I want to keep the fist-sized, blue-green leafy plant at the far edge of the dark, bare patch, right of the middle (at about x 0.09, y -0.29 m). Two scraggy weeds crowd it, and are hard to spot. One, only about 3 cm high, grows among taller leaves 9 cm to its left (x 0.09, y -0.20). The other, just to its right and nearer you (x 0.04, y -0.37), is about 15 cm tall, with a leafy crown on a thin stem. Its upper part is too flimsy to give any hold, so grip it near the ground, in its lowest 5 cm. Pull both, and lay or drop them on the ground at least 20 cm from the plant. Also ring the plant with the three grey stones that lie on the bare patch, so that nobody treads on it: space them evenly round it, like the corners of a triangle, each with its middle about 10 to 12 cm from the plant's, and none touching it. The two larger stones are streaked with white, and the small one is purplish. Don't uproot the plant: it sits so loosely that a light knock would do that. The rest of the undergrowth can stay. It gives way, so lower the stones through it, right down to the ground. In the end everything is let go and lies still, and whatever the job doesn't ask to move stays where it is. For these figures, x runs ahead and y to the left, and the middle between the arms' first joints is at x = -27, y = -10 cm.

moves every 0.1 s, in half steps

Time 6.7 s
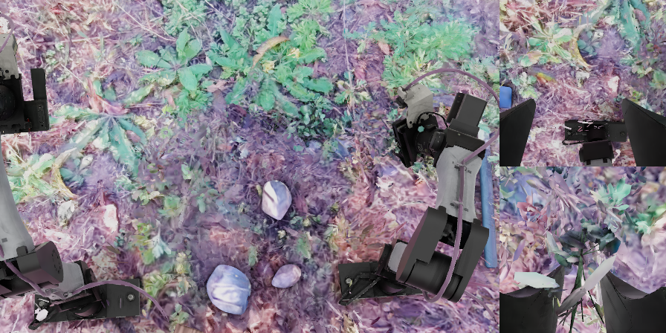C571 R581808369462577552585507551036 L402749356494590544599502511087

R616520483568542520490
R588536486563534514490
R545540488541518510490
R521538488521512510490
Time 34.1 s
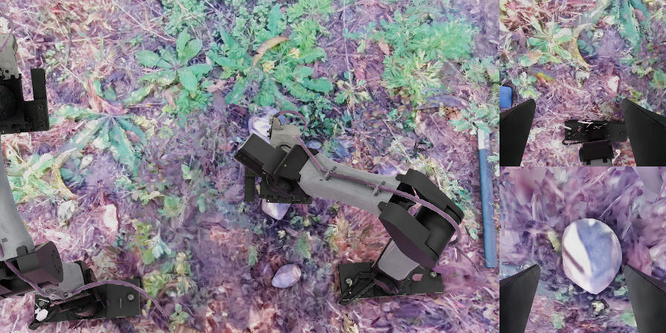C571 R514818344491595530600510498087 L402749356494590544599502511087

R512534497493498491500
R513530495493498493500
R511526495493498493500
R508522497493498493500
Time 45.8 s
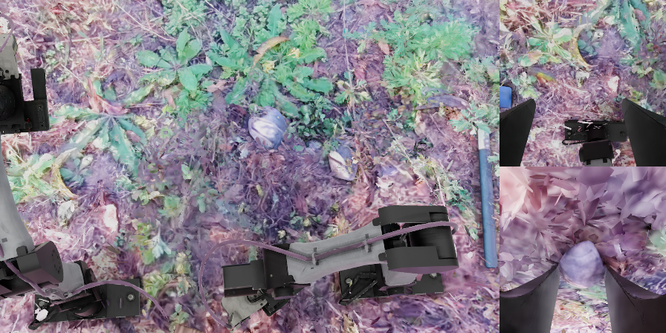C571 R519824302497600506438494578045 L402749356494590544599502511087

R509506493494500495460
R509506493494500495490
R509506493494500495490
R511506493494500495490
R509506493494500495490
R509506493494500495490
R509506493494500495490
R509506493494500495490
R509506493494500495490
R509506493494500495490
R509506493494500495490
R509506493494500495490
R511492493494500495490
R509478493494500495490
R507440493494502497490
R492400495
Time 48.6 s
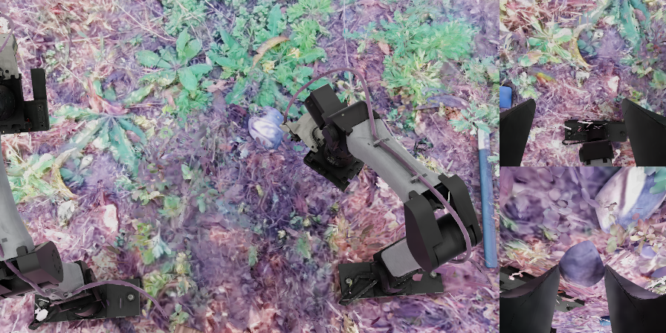C571 R552809352500600501567499574045 L402749356494590544599502511087

R553468644519594508490
R557468646520598506490
R550470655520598504490
R545470663520598500490
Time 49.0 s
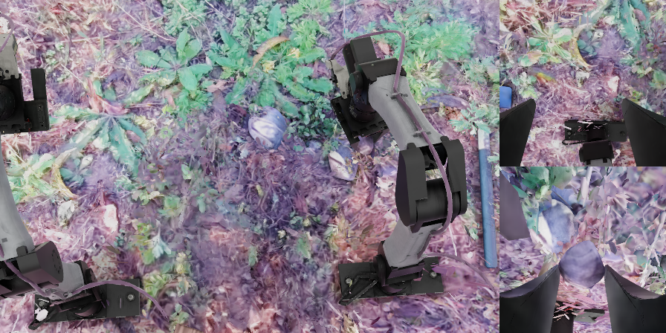C571 R561809374499600505595499532045 L402749356494590544599502511087

R508478668516580498490
R476484667512562497490
R441492661508540497490
R419494657508524497490
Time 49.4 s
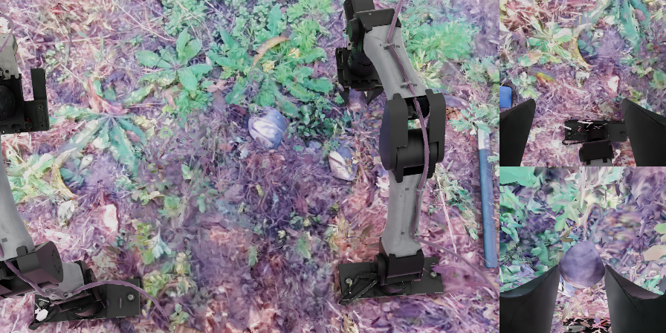C571 R558811399501600502600499503045 L402749356494590544599502511087

R426516620511512495490
R448540587515508495490
R480542546513508495490
R497536534513506495490
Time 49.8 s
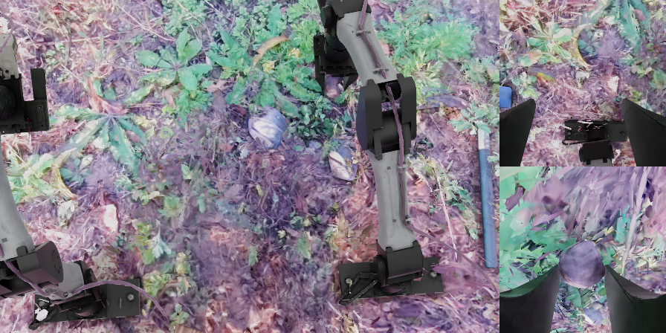C571 R548822410501600502600499501045 L402749356494590544599502511087

R504518524513504495490
R507516513507504495490
R507504511507504495490
R507496511507502495490
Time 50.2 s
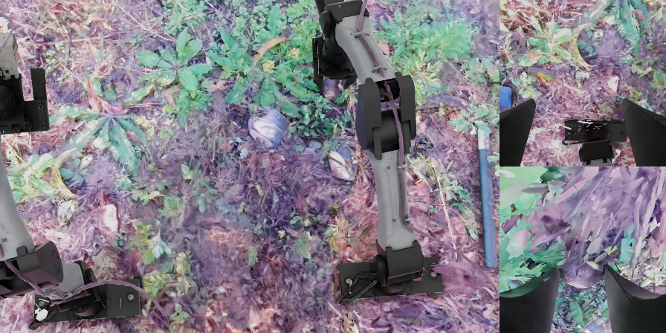C571 R548826411501600503600499500045 L402749356494590544599502511087

R507490513507502495490
R507486515509502495490
R507486515509502495490
R507486515509502495490
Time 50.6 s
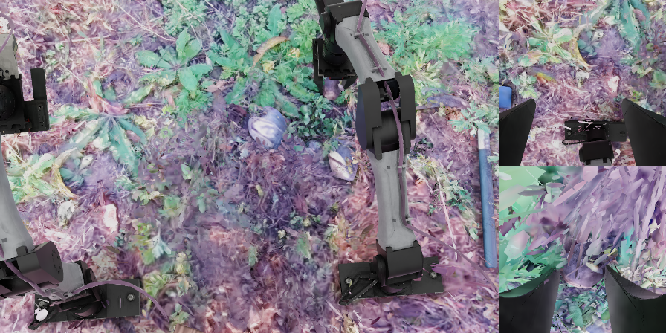C571 R549827411502600504600498500045 L402749356494590544599502511087

R505486511507502495516
R503486510506502497516
R501486510506500499514
R499486508
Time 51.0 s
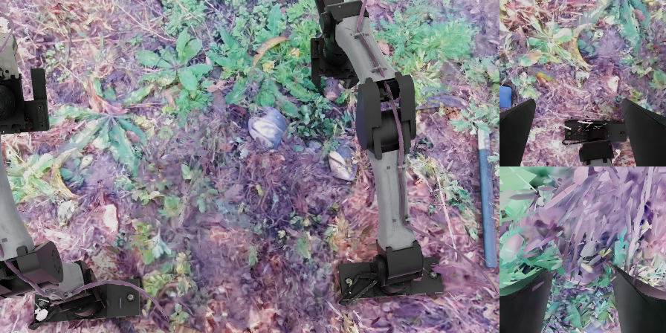C571 R550827412504600505600496499059 L402749356494590544599502511087

R497486508
R497486506
R497486506
R497486506
R497488506
R497488506
R498488504
R498488504
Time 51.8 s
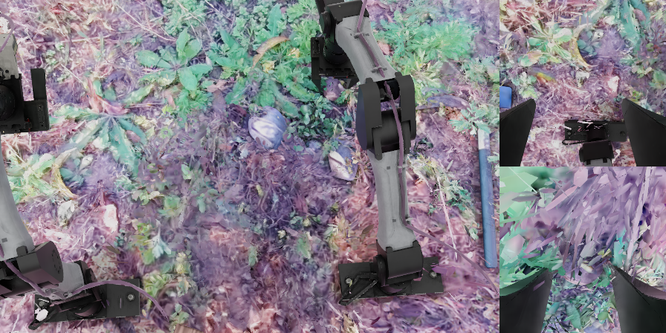C571 R549826412504600506600496499059 L402749356494590544599502511087

R498490504
R498494502
hold
hold
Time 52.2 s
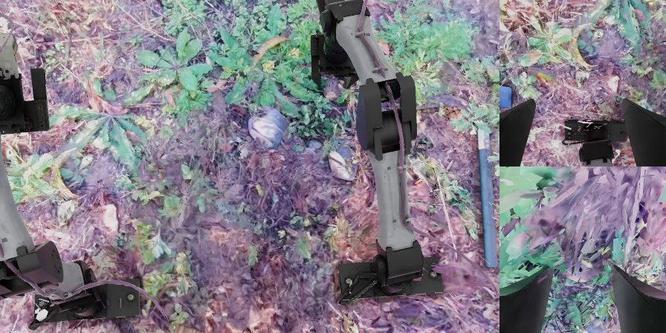C571 R549825413504600507600496499059 L402749356494590544599502511087

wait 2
R498490498
R498478496
R497452494
R494432495
R494402495
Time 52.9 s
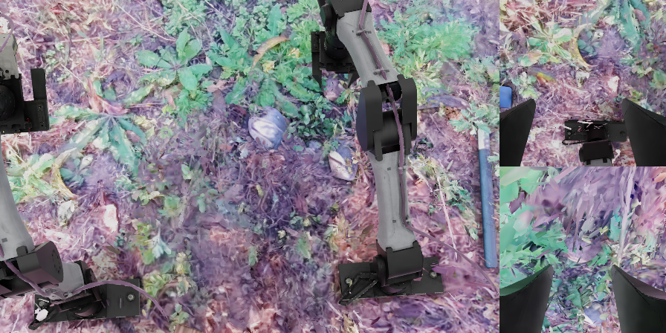C571 R549817411504600505600496499059 L402749356494590544599502511087

R494382495
R507372485516498503507
R522376476526498504507
R549384448534492505515
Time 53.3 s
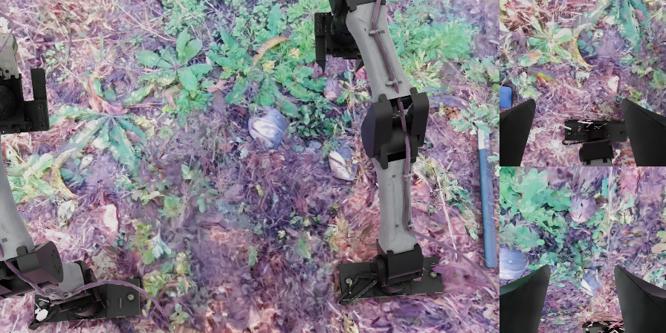C571 R549794409501598518600499501068 L402749356494590544599502511087

R571390432540490504511
R579412429536490503514
R576432435530490503508
R555472453514490501507
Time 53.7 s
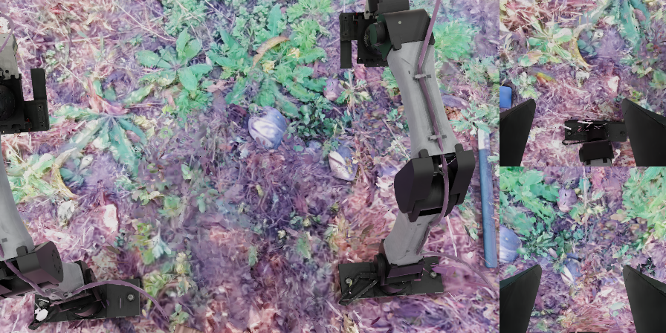C571 R560772399497589546600501505084 L402749356494590544599502511087

R533502467502490500500
R515524485494492501500
R509536493490496501500
R506534497490498503500
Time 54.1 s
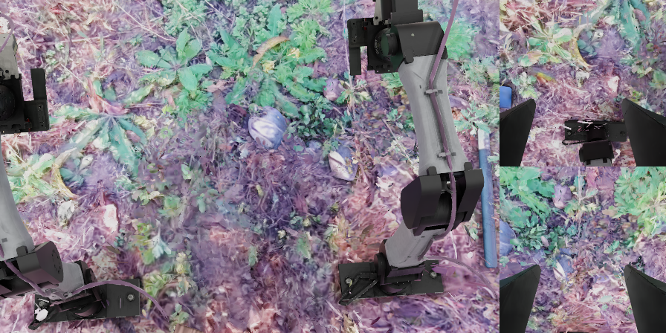C571 R563770396496587548600500509086 L402749356494590544599502511087

R506532497490500503500
R506530497490500503500
R506530497492502501500
R504526498492500501500
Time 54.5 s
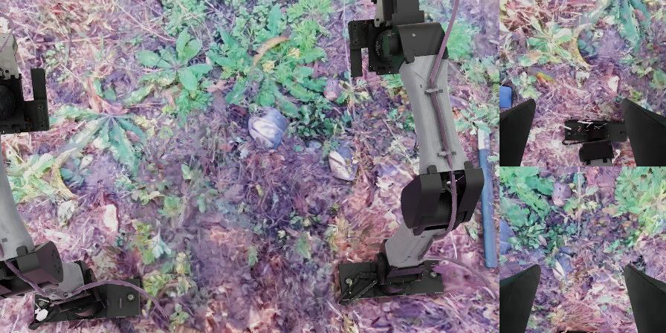C571 R563772396495588547600501509086 L402749356494590544599502511087

R502518498494500501500
R500512502
R500512502
R500512500
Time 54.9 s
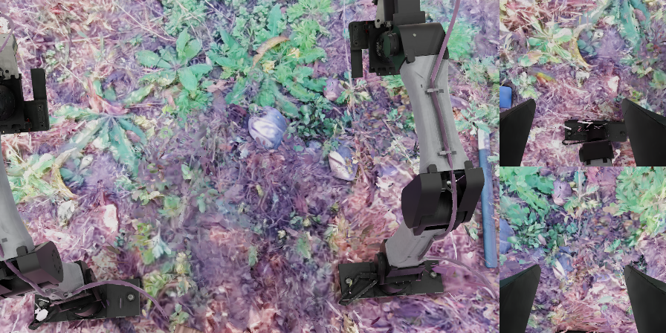C571 R564772395494588546600502509086 L402749356494590544599502511087

R500512502
R500510502
R500506502
hold
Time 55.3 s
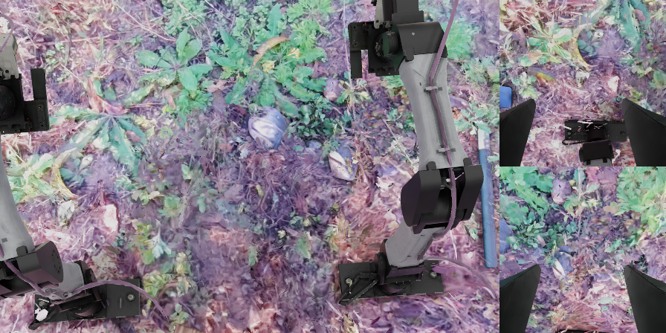C571 R564773396495589545600502509086 L402749356494590544599502511087

hold
hold
hold
hold
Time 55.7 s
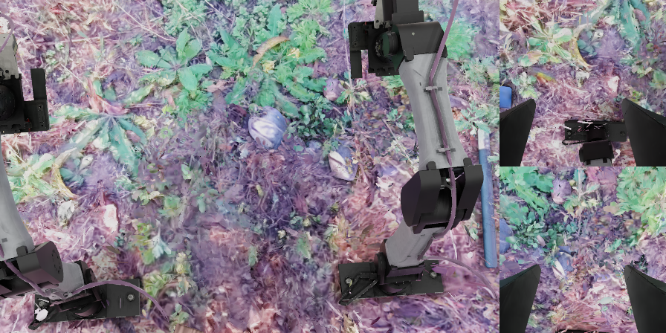C571 R564773396495589545600502509086 L402749356494590544599502511087

hold
hold
hold
hold
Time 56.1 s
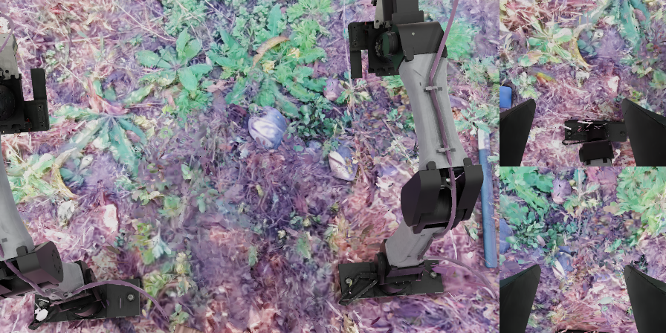C571 R564773396495589545600502509086 L402749356494590544599502511087

hold
hold
hold
hold
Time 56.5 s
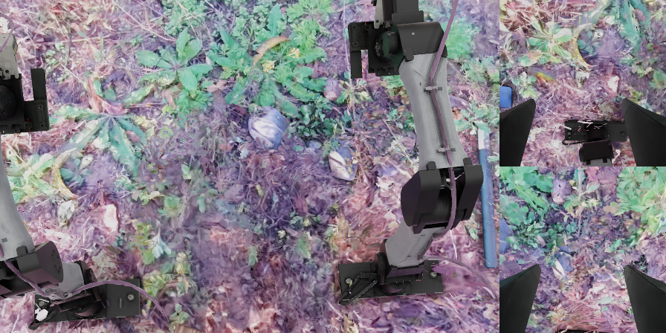C571 R564773396495589545600502509086 L402749356494590544599502511087

done
